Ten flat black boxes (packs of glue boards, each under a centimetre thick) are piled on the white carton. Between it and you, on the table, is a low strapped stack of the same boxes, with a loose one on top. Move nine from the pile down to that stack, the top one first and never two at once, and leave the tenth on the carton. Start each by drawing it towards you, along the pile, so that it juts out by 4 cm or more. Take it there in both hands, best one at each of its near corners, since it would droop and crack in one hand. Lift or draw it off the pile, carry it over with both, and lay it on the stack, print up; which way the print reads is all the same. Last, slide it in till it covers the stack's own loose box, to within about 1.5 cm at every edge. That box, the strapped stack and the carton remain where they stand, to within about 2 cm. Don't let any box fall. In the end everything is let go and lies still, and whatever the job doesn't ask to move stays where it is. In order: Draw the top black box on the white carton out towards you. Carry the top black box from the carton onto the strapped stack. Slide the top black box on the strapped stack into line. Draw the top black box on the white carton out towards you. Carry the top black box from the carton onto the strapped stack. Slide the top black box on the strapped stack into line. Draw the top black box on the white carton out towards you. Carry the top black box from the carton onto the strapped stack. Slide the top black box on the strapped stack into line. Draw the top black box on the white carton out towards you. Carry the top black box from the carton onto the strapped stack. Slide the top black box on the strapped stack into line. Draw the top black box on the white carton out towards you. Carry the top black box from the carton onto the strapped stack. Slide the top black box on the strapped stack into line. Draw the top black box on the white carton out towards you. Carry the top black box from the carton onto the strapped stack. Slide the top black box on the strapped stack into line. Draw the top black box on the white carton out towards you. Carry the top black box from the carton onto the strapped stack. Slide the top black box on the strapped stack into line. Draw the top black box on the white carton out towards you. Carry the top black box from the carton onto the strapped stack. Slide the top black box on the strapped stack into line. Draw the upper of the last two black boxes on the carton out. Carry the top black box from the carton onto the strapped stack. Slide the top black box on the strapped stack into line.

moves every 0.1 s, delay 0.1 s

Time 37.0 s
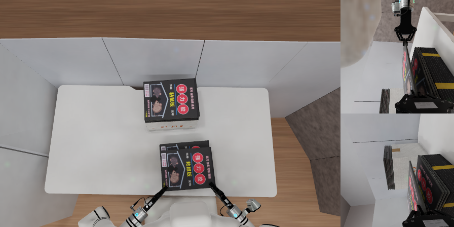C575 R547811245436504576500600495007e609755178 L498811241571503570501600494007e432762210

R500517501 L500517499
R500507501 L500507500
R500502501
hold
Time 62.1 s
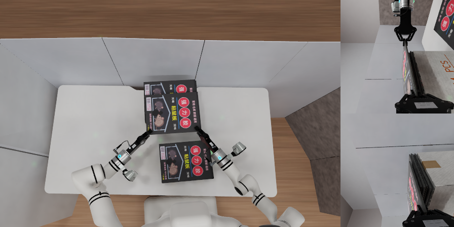C575 R530781307438500578500600500007e612759204 L481781303571500570500600500007e431731252

R504492453 L504492453
R508497440 L508497440
R512500434 L511501433
R516508432 L515508431498499499494e484529470
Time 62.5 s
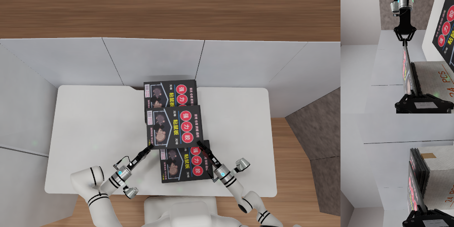C575 R532778286437499578500600501007e615754188 L483778283571499570499600502007e429734249

R519512433499499500494 L518512432e482533461
R521521437e510477479 L520521435497499499493
R523529441498499499494e505485486 L522528439496499499493
R522542452497499499494 L521542450496499499494
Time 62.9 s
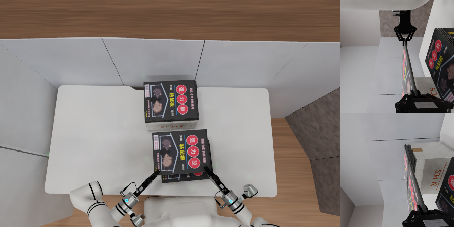C575 R540784260437500577500600500007e618746176 L491784256571500571499600501007e426748234

R520553462497500499494 L519553459497499499494e509534441
R513554478 L512553475e510526446
R507551490 L506550487499499500494
R503535499 L502534496
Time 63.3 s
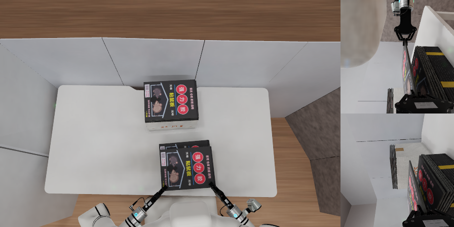C575 R546805245436503577501600497007e612752176 L498805242571502570501600497007e431761215

R501520502 L500519498
R501509503 L500508499
R501503502 L501502499
R501500502
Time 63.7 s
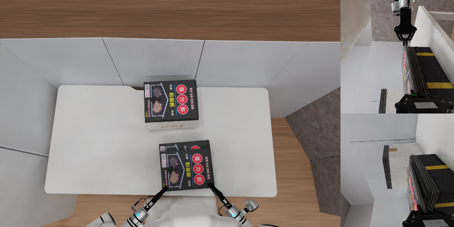C575 R547812245436503577501600497007e605759181 L498812241570502571500600497007e435764206

R501500502
R501500502
R502500501
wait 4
R501502501499501500520 L500502500500501500520
R501504501499501500520 L500504500500501500520
R499506499500500500515 L500505500500501501515
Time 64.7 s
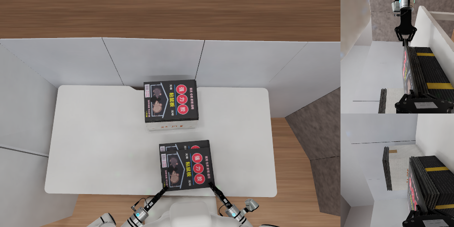C575 R547813246437503578500600497017e604759181 L498813241570502571501600497017e436764206

R497506498 L500505499
R494504484 L503503486
R493501469 L506501473
R494502470 L506499474
